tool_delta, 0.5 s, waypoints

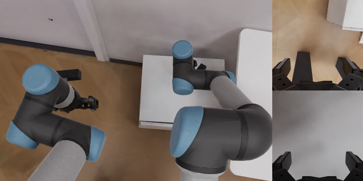R 236 1170 328, 23 96 -13, -63 4 -78, 85. L -187 863 137, 14 99 -10, 99 -13 5, 85. Camera 989, 0 97 23, 100 0 0

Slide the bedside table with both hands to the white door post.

R496478506502504486499 L515496530497499487500
